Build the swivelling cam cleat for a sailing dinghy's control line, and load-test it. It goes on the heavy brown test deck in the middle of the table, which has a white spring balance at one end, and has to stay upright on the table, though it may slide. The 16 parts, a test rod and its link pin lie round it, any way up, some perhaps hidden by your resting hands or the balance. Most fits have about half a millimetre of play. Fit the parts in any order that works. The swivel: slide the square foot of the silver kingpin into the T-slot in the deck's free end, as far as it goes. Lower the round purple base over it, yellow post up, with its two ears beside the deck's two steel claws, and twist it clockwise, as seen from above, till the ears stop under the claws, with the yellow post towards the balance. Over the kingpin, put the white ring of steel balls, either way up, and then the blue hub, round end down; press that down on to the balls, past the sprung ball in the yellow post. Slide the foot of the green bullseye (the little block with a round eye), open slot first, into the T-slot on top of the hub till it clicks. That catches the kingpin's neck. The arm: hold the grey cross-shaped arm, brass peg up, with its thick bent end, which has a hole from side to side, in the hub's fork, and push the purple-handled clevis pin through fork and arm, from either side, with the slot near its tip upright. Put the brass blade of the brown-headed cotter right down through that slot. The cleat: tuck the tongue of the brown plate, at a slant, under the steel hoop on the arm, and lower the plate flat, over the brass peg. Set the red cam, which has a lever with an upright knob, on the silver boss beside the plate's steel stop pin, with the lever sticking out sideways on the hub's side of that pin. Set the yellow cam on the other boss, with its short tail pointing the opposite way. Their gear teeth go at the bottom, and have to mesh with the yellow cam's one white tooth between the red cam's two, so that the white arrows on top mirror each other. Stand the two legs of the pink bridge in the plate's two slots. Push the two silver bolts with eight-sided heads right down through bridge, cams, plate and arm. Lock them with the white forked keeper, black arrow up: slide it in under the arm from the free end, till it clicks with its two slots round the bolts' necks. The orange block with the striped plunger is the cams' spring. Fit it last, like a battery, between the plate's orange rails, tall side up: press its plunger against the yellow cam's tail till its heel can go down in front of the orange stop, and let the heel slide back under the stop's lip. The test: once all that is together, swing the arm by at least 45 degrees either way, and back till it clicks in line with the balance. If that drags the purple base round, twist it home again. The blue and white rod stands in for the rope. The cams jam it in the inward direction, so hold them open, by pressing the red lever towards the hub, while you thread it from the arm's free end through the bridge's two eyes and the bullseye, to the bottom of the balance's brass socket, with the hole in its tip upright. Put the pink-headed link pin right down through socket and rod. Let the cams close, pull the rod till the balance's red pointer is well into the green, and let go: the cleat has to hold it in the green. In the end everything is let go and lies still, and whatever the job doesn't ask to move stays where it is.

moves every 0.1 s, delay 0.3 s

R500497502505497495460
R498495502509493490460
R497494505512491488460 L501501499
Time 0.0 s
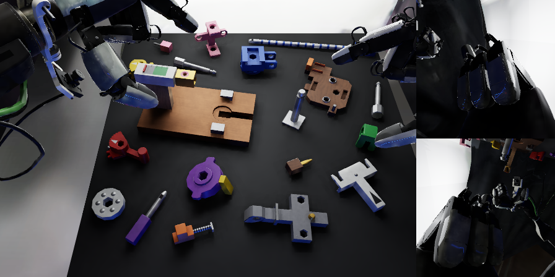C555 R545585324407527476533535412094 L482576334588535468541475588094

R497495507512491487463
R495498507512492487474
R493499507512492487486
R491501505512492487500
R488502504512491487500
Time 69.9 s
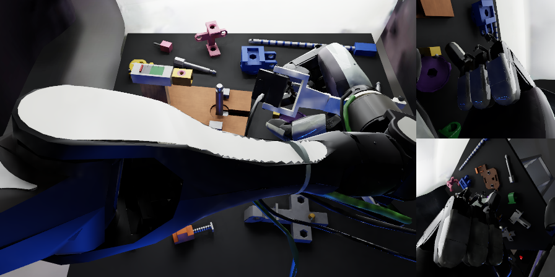C555 R585568328501600500585500447061 L521606335464593511529500596031

L500500500500500500493
L500500500500500500493
L500500500500501500493
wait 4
L499494501
L499488501
L499477501
L500467502
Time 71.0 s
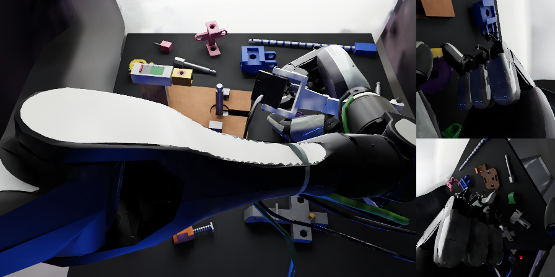C555 R585568328501600500585500447061 L521606335463592511530500596011

L501474503
L500487502
L499496501
hold
hold
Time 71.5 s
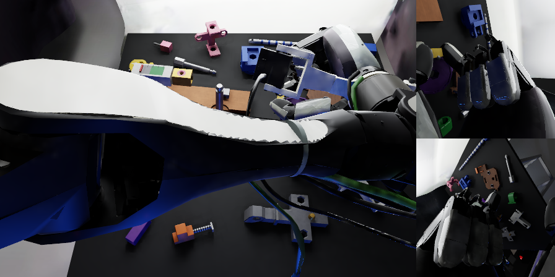C555 R585568328501600500585500447061 L522598335464592511530500595011

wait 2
L494491500500493500493
L488482501500487500493
L483478502501483500493
L481477504502482500493
L478481503501482501493
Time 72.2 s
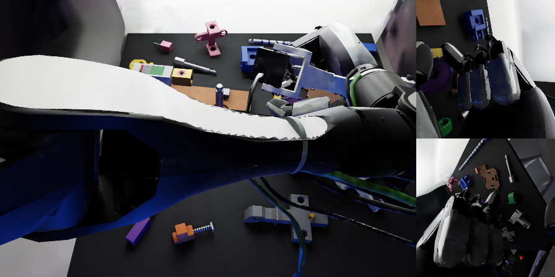C555 R585568328501600500585500447061 L518596334462592506522502597011

L477484502500482500493
L477485503500482500493
L476485503501482500493
L476487503501482500493
L479490502500484500493
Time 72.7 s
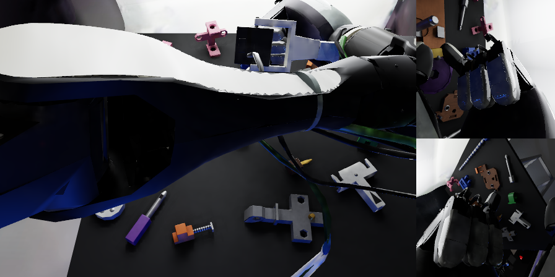C555 R585568328501600500585500447061 L509588335461592497496502600011

L485493502500488500493
L489495502501490500493
L491497501501491500493
L491497501500491500493
L493498501500493500493
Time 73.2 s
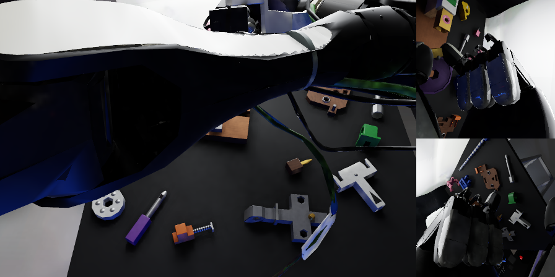C555 R585568328501600500585500447061 L498584336462592487470501595011

L495500501500494500493
L496502500500494500493
L497504500500493500493
L496505500500493500493
L498504500501496500493
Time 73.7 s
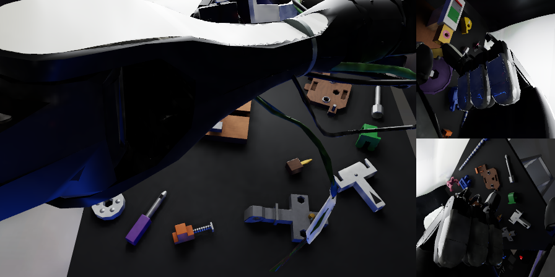C555 R585568328501600500585500447061 L494584336463591483460501592011

L501502500
L502501500
L502500500
hold
hold
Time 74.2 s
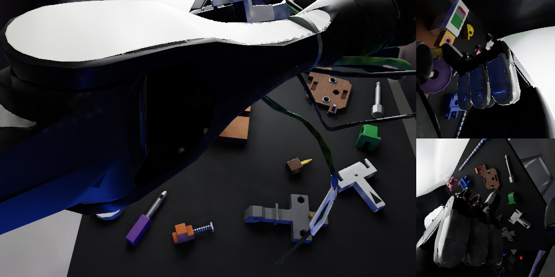C555 R585568328501600500585500447061 L493585336465592481453500588011

L501503501
L500506501
L499506500
L500503500
hold
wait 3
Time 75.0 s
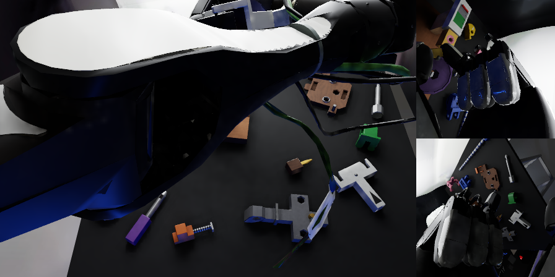C555 R585568328501600500585500447061 L493586336465592481453500588011

L500502500
L500504500
L500505500
L500505500
L500505500
L500504500
L500505499
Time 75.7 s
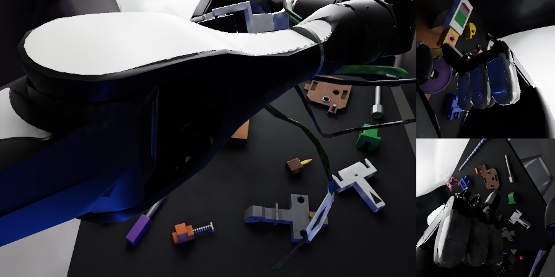C555 R585568328501600500585500447061 L493588337465592481453500588011

L500505500
L500504500
hold
hold
hold
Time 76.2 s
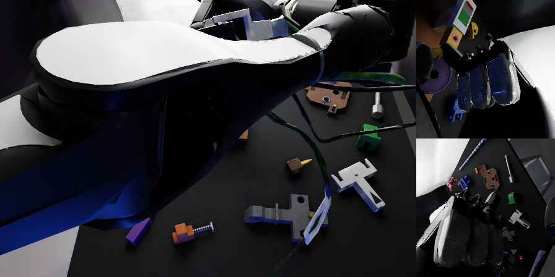C555 R585568328501600500585500447061 L493590337465592481453500588011

hold
L500503500500499499493
L500506500
L500505499
L500506499
L500507499
L500506499
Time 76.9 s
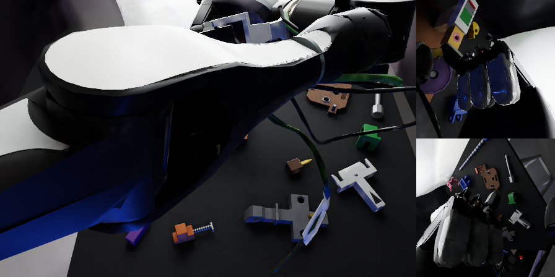C555 R585568328501600500585500447061 L493591337466592481452500588011

L500506499
L500506500
L500504500
L500502499
hold
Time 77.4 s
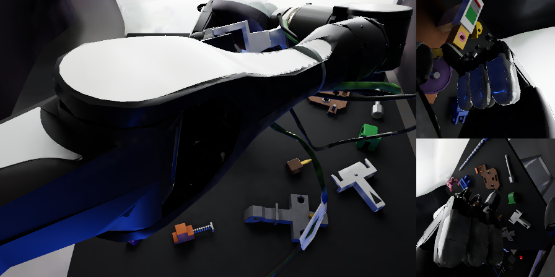C555 R585568328501600500585500447061 L493593337466592481452500588011

hold
L500503500
L500505500
L500507499
L500508499
L500507500
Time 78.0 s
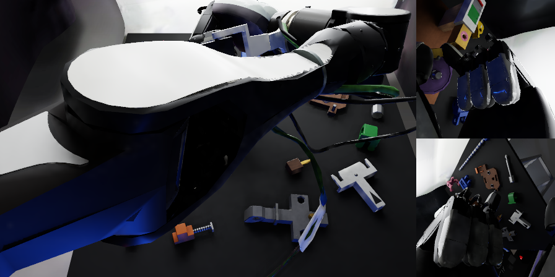C555 R585568328501600500585500447061 L493595337466592481452500588011

L501506500
L501504500
hold
hold
hold
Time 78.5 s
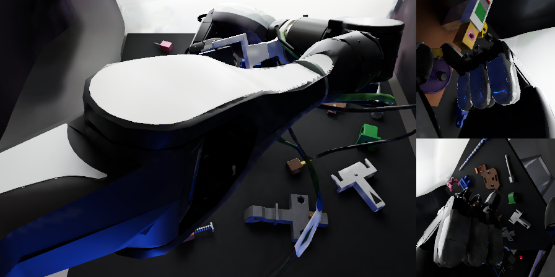C555 R585568328501600500585500447061 L493598337466592481452500588011

hold
L500502500
L500505500
L500508499
L500509499
L500508499
L500507500
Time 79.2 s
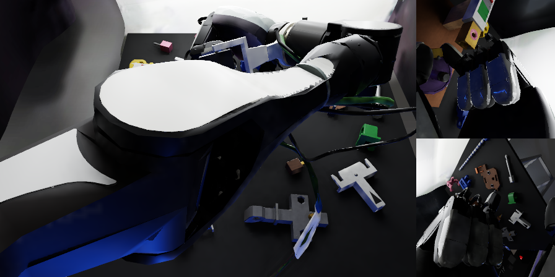C555 R585568328501600500585500447061 L493599337466592481452501588011

L500505500501500499493
L501504499
L499503500
L499504500501500500493
L498503500
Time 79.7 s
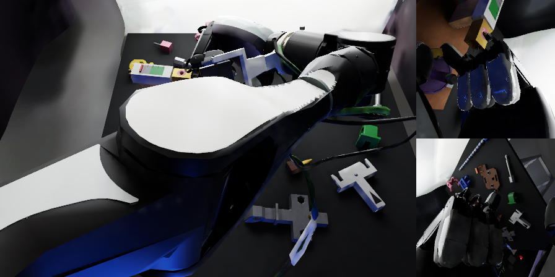C555 R585568328501600500585500447061 L493603336467593482452500588011

L500502499
hold
hold
hold
L499500501500506500493
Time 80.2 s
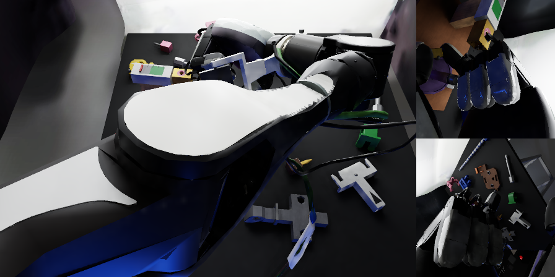C555 R585568328501600500585500447061 L493603336467593483452499588011

L498500503500513500493
L497500505500518499493
L496500506500520499493
L495500506500521499493
L496500506500521500493
L496500506500521500493
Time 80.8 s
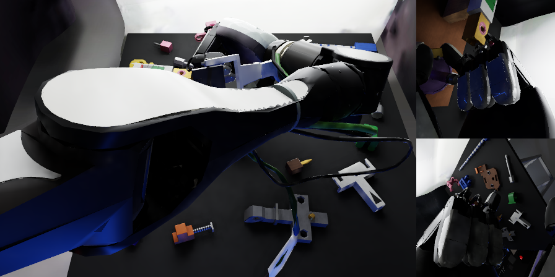C555 R585568328501600500585500447061 L493603338464593489467499594011

L497500506500520500493
L498500506500520499493
L498499506500519499493
L499499505500516499493
L498499504500513500493
